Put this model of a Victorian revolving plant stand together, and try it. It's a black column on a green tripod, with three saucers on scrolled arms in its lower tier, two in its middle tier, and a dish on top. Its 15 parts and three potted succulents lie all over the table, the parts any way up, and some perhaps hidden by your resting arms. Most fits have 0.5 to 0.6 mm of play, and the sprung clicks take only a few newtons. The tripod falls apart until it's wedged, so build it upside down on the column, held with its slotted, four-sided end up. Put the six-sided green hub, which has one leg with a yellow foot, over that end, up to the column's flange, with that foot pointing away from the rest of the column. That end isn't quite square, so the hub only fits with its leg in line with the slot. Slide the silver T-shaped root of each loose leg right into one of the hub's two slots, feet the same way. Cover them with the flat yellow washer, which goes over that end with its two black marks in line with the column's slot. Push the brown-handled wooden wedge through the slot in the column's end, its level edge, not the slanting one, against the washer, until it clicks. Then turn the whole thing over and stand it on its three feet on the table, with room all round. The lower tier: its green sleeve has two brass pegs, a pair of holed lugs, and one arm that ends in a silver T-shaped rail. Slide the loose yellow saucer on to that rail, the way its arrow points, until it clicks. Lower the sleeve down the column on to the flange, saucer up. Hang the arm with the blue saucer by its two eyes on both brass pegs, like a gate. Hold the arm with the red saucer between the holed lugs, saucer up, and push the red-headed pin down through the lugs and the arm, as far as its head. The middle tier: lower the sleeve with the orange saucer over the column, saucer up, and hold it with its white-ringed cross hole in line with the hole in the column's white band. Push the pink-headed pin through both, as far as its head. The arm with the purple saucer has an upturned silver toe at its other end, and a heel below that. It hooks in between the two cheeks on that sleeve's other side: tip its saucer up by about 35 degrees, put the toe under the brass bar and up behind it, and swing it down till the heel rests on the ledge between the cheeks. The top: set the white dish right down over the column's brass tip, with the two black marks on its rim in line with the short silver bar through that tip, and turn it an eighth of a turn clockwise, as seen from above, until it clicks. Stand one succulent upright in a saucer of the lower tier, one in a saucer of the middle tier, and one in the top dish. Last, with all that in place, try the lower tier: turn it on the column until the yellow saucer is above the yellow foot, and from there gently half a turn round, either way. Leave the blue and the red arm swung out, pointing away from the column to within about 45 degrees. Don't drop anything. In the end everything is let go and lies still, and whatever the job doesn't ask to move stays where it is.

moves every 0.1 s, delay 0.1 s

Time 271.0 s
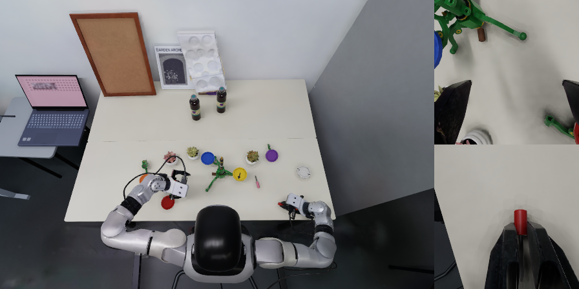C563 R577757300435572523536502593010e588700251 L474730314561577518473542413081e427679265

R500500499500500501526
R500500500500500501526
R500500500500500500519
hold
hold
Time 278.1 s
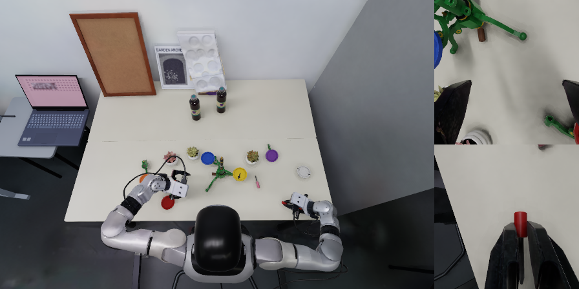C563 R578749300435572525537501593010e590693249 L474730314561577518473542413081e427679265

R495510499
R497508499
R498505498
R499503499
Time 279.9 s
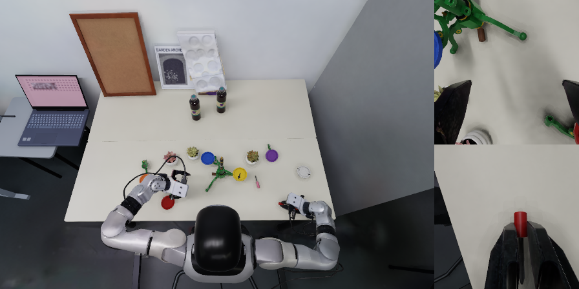C563 R576754300435572524537502593010e589697250 L474730314561577518473542413081e427679265

R501506500
R501505500
R500505500
R500505499
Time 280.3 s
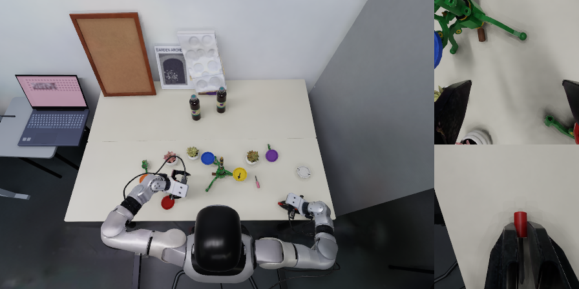C563 R576756300435572525538502593010e589699250 L474730314561577518473542413081e427679265

R500503499
hold
hold
hold
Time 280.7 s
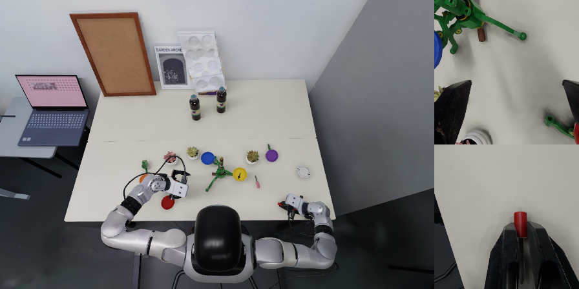C563 R576757300435572525538502593010e589699250 L474730314561577518473542413081e427680266

hold
R500500500500500500526 L503503510499503503500
R500500500500501500526 L505507520499505506500
R500500500500501500519 L498516529501507510492
L488524531502507512492
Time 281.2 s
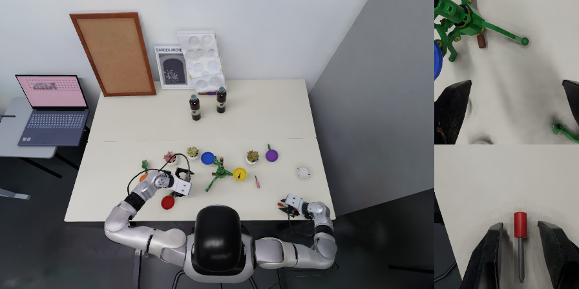C563 R576757300435572525538502593033e589699250 L477732317560579513467540415080e428683270

L486521524502505510495
R507493498 L485526511505501511500
R512486496 L486532500509498512500
R511485497 L490529497509498510500
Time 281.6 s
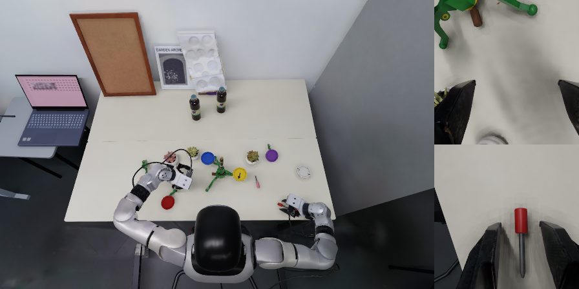C563 R578756298436573524538503592034e589698250 L472743324550585516459539418073e430688276

R506486500500500500510 L496519498507496511500
R501488501498500498510 L498511502506492514500
R487494506494499493505 L496507501505487516500
R472500511491498489500 L494503502505485515500
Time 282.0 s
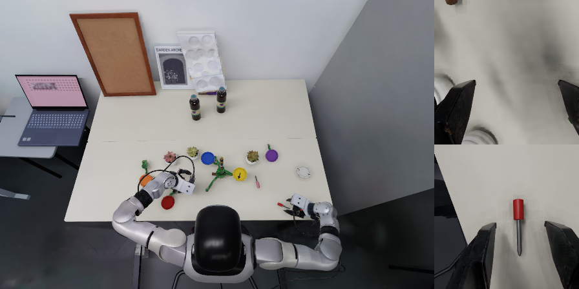C563 R579751299439576522539504592044e590693250 L471749323535590525460538417073e429689275

R474504508491498485500 L492500496504483510500
R484507502491500482500 L489498489505481507500
R498503496492501481500 L483497478505482503500
R506497495494500481500 L480496471505483499500
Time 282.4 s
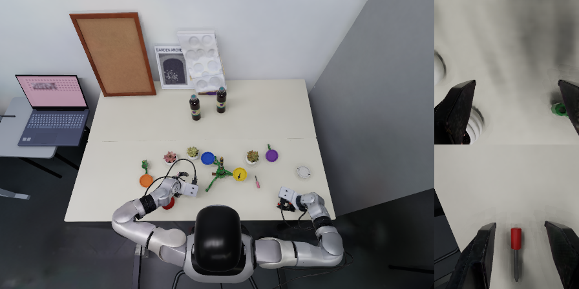C563 R573751302452586514538506592044e590687253 L467749320520592534473539412073e429688273

R508497494496500487500 L487495479504490498500
R507493495498500489500 L490495479504494497500
R509489497499500489500 L486496476504496497500
R510486497498500488500 L480498471504495497500
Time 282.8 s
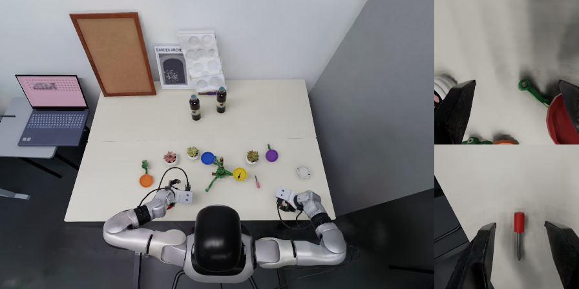C563 R577749299470595508539504592044e589680254 L457748311514590542488544411073e426681264

R504490499499500493500 L493499480503499496500
R501496500500500497500 L497501482501499496500
L495501483501498497500
L491502481500497498500
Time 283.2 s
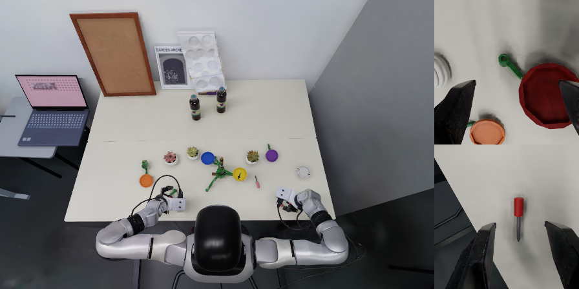C563 R578746299476597507539503592044e588675255 L454746306515587546492548413073e427674257

L494503483500498497500
L495503485
L495503487499499498500
L494503489
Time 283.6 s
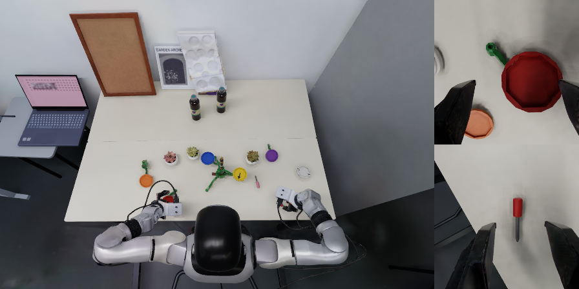C563 R578746299476597507539503592044e588675255 L452746301517586548496549413073e429669253

L494503490500499500500
L494503489500499500500
L494503489
L496503491
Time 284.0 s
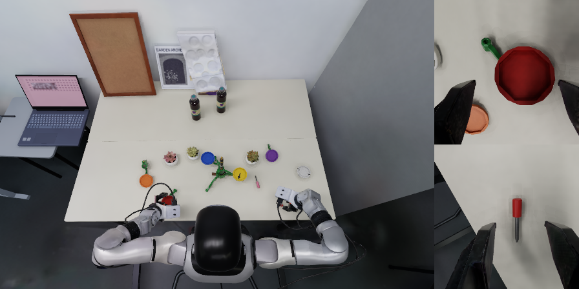C563 R578746299476597507539503592044e588675255 L450746300517585549497550414073e430667252

L497503494
L497504495
L497504495
L497503495
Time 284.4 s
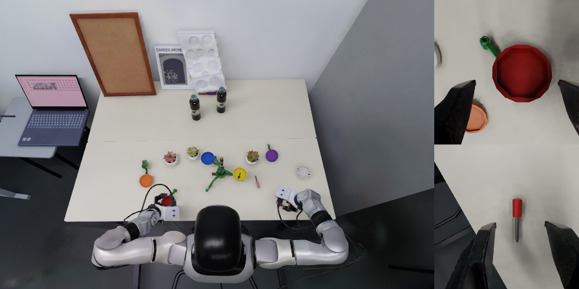C563 R578746299476597507539503592044e588675255 L450746299518585549497550414073e430667252

L498503495
L499503496
L499502497
hold
